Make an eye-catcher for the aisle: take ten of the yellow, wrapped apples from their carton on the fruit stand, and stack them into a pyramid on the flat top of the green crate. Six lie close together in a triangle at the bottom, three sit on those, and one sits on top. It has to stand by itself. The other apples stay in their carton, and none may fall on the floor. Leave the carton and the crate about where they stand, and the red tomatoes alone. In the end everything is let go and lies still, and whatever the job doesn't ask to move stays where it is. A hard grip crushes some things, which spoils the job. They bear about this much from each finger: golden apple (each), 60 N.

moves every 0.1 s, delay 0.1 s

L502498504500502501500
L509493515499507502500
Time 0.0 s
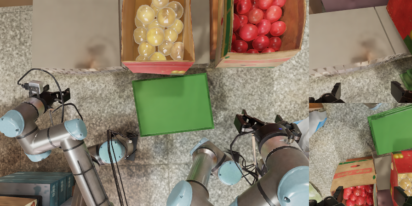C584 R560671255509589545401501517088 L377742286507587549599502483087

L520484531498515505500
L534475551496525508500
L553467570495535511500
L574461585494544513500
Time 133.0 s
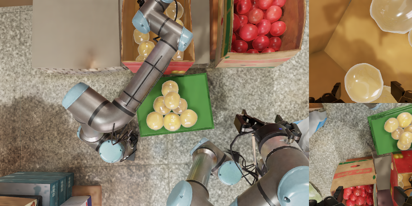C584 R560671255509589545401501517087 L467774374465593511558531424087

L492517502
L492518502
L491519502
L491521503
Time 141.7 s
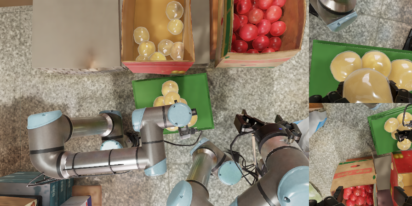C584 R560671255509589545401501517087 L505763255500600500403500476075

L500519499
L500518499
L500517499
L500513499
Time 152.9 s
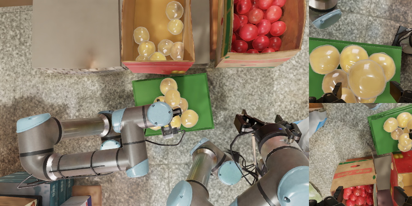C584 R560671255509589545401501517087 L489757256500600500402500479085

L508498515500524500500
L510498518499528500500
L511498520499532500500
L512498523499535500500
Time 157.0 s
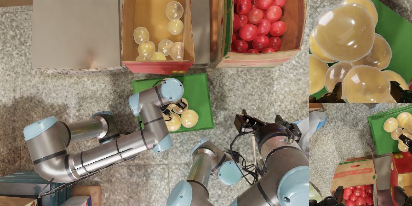C584 R560671255509589545401501517087 L498773276500600500429500570085

L499502500500500500460
L500500500
L500500499500500499460
L500500499500500499460
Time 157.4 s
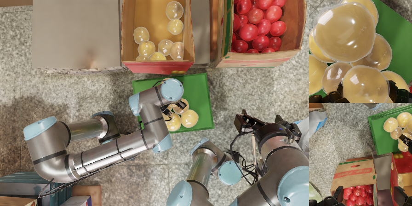C584 R560671255509589545401501517087 L498773276500600500428500570075

L500494499500500500460
L500488499
L500482500
L500477500
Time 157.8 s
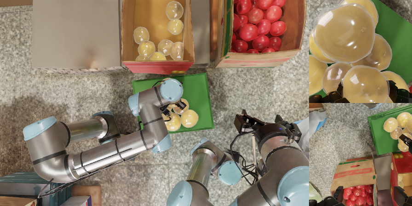C584 R560671255509589545401501517087 L498772276500600500428500570075

L501475501
L501477501
L501483501
L501489501
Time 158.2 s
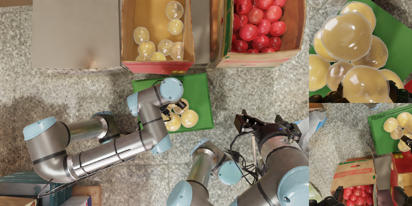C584 R560671255509589545401501517087 L498767276500600500428500570075

L501494500
L500497500
hold
hold
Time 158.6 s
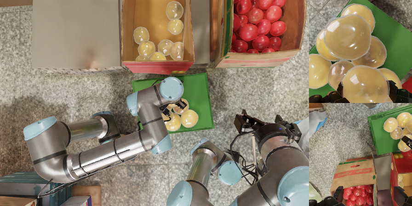C584 R560671255509589545401501517087 L498765276500600500428500570075

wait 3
L503501495
L505501489
L507501484
L508500480
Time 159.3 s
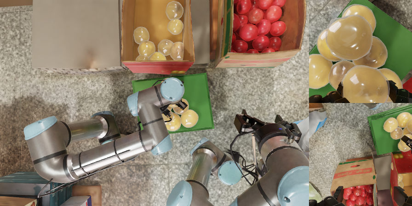C584 R560671255509589545401501517087 L499765274499600500428499570075

L508500478
L508500477
L507500479
L507500479
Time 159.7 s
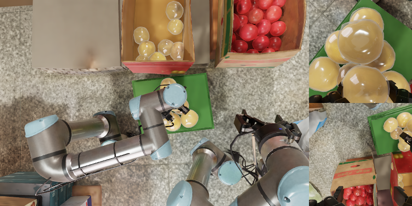C584 R560671255509589545401501517087 L501765269499600500428500570075

L508500479
L508500478
L508500477
L508500477
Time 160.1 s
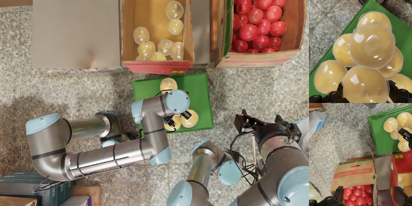C584 R560671255509589545401501517087 L503765264499600500428499570075

L508500477
L508500479
L505506485
L503512490
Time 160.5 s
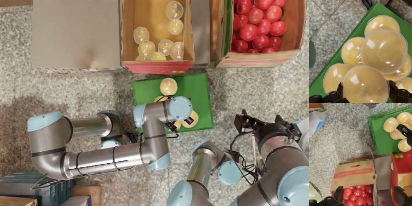C584 R560671255509589545401501517087 L505765259499600500428499570075

L501514494
L501515497
L500515498
L500512499
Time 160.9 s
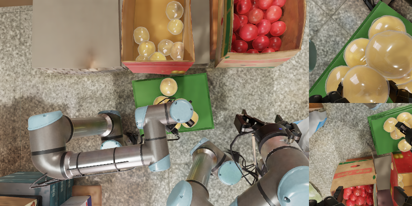C584 R560671255509589545401501517087 L506768258500600500428500570075

L499509499
L499508499500500500514
L500505499500500500511
L499503499500500500512
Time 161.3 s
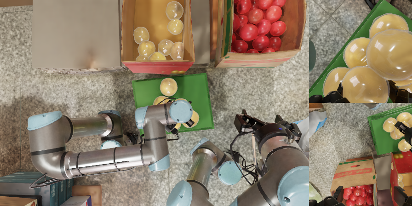C584 R560671255509589545401501517087 L506770258500600500428500570074

L499502500500500500512
L499497500499500500511
L500492500
L500486500
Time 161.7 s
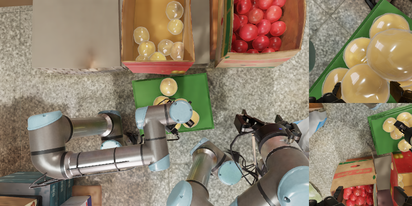C584 R560671255509589545401501517087 L506770258500600500428500570085

L500481500
L500478500
L500481500
L500480500
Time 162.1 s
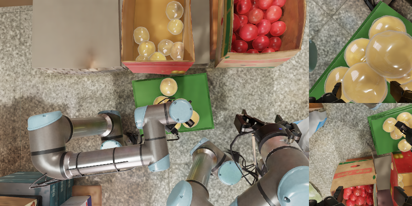C584 R560671255509589545401501517087 L506766258500600500428500570085

L500479500
L500478500
L500476500
L500481500
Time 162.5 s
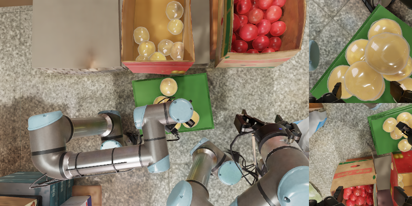C584 R560671255509589545401501517087 L506761258500600500428500570085

L499487500
L499492500
L499496500
L500498500
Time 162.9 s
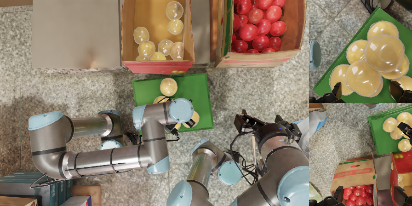C584 R560671255509589545401501517087 L506758258500600500428500570085

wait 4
L498503509500494500500
L493512534500480500500
L483522565500461500500
L470533593500445500500
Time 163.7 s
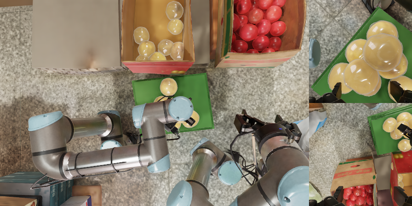C584 R560671255509589545401501517087 L505759262500600500422500563085

L459538604500437500500
L458534593500444500500
L466525566500459500500
L477516541500475500500
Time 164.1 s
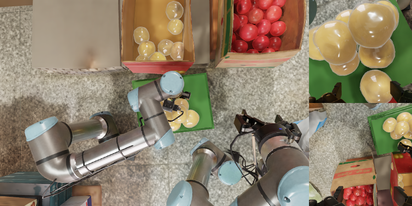C584 R560671255509589545401501517087 L496767285500600500402500520085

L487509521500486500500
L494505510500493500500
L497503504500497500500
L499502502
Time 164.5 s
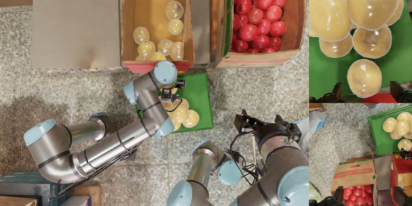C584 R560671255509589545401501517087 L493769290500600500400500509085

hold
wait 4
L500506499
L500512499
L500517499
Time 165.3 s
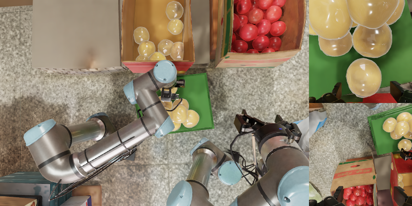C584 R560671255509589545401501517087 L493770290500600500400500508085

L500521500
L500521500
L500522500
L500523500
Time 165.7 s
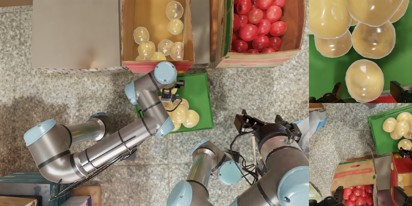C584 R560671255509589545401501517087 L493775290500600500400500508085

L500523500
L500524500
L500523500
L500521500
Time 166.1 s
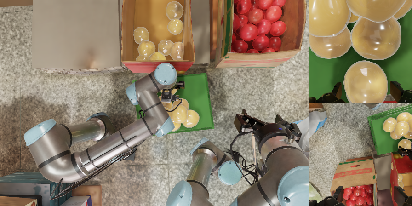C584 R560671255509589545401501517087 L493781290500600500400500508085

L500518500
L500513500
L500509500
L500505500500500500460
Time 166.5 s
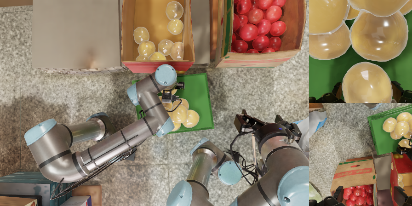C584 R560671255509589545401501517087 L493785290500600500400500508085

L500502500500500500460
L500501500500500500460
hold
L500500500500500500460
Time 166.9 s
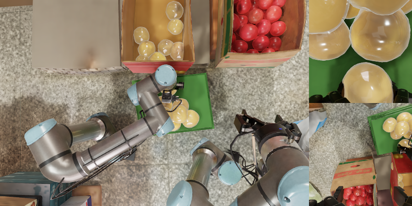C584 R560671255509589545401501517087 L493785290500600500400500508069

L500499500500500500460
L504498496500500500460
L508498491500500500460
L512497487
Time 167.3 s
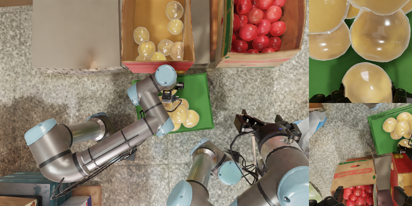C584 R560671255509589545401501517087 L494785290500600500400500509069

L515496484
L516496484
L513497488
L509499492
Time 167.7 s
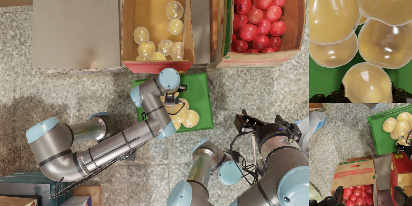C584 R560671255509589545401501517087 L497785286500600499400500509069

L505499495
L503500498
L501500499501500500518
L501500499501500500518
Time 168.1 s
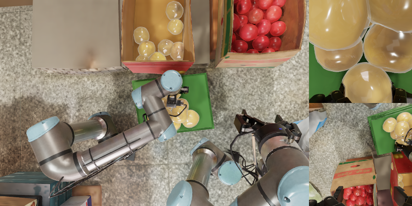C584 R560671255509589545401501517087 L498785285500600500400500509069

L500500500501500500518
L500499500500500500518
L500495500500500500517
L500491500
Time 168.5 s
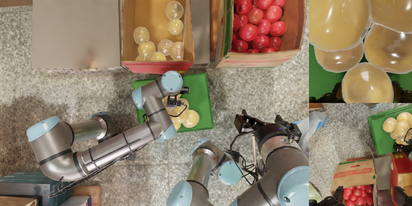C584 R560671255509589545401501517087 L498785285500600500400500509087

L500485500
L500480500
L500477500
L500475500
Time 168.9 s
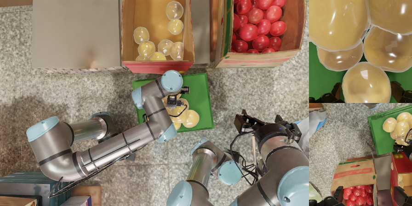C584 R560671255509589545401501517087 L498782285500600500400500509087

L500474500
L500474500
L500474500
L500478500
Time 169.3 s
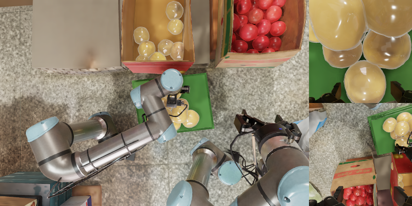C584 R560671255509589545401501517087 L498776285500600500400500509087

L500484500
L500490500
L500494500
L500496500
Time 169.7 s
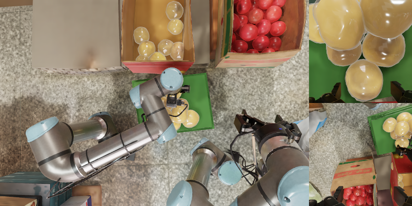C584 R560671255509589545401501517087 L498772285500600500400500509087

L500498500
hold
hold
hold
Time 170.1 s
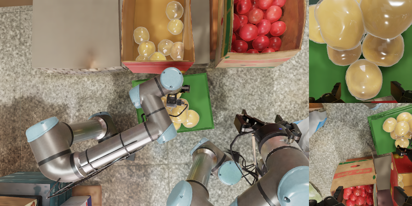C584 R560671255509589545401501517087 L498772285500600500400500509087

hold
L501497502500498500500
L504485506501493499500
L508466512501486498500
L512445519502478496500
L514423526502470495500
L513404531502462493500
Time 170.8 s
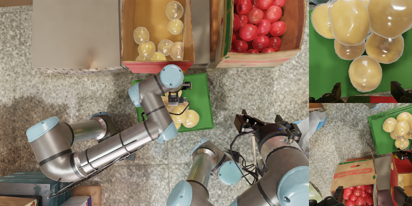C584 R560671255509589545401501517087 L500762288502600501400502496087

L509389534502455492500
L504378535502450490500
L496373533501447489500
L494402525501459492500
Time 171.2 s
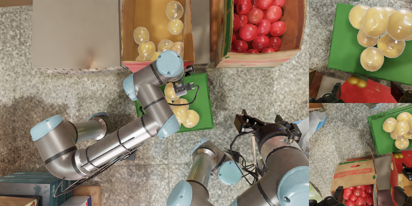C584 R560671255509589545401501517087 L503735296509600505409510460087

L488404522500459491500
L483407519499459491500
L477406516499457490500
L474409513499457490500
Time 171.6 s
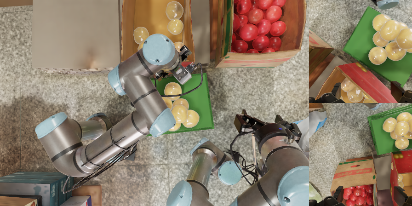C584 R560671255509589545401501517087 L500711301514599509430516431087

L473420509499460490500
L475435506499467491500
L480453504499475493500
L486470503499484496500
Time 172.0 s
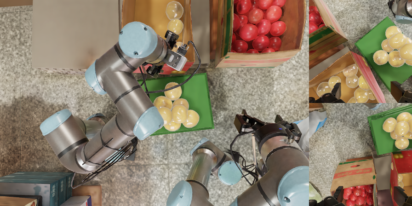C584 R560671255509589545401501517087 L493691304519597513458521412087

L492484502499490498500
L496492501499495499500
L499497501
hold
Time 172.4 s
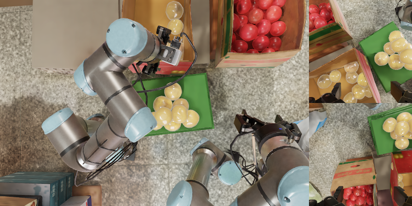C584 R560671255509589545401501517087 L491688304520597514463521409087

hold
hold
hold
hold
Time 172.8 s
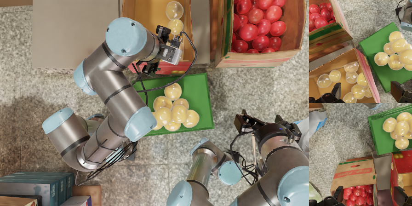C584 R560671255509589545401501517087 L492688304520597514464520409087

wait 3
L506517510496496501500
L517562537485487505500
L523626573470472508500
L520618568472474508500
L513595554478479506500
L502632568470470507500
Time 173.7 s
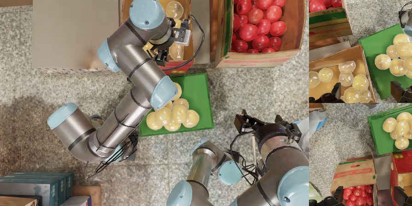C584 R560671255509589545401501517087 L497712318513599497481499402087

L498604552476477505500
L484652569466465507500
L484621553473472506500
L485592539479479504500
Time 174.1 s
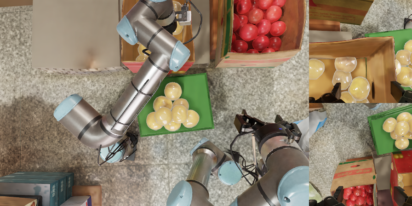C584 R560671255509589545401501517087 L496741332511597477504476403087

L475607539476475504500
L474599533478477504500
L477581525482481503500
L483556517487486502500
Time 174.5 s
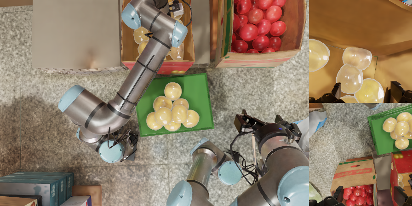C584 R560671255509589545401501517087 L491765341513591462523460411087

L490532509493492501500
L495516504496496501500
L498508502
L499504501
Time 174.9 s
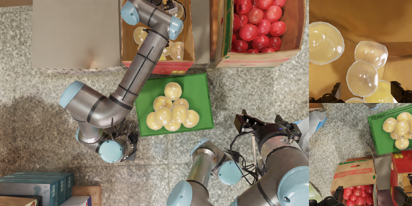C584 R560671255509589545401501517087 L489772343515589457529455416087

hold
hold
hold
hold
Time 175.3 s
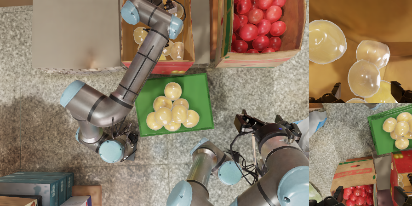C584 R560671255509589545401501517087 L488773344515589457530454416087

L501498500
L501498500
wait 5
L500505497
L501510495
L502515492
L503519490
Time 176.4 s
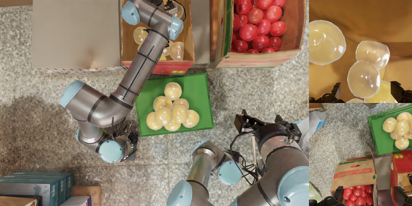C584 R560671255509589545401501517087 L489774343514589457529454416087

L504521489
L504522489
L504522488
L504521489
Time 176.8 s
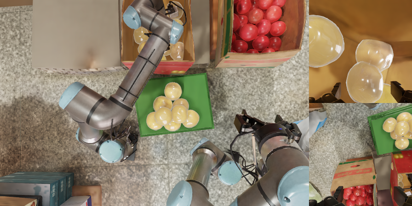C584 R560671255509589545401501517087 L490779340514589457529455416087

L503519490
L503517491
L502512493
L501508495
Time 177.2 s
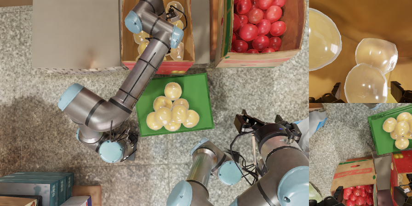C584 R560671255509589545401501517087 L490784338514589457529455416087

L501504497500500499460
L501502498500500499460
L500500499500500500460
hold
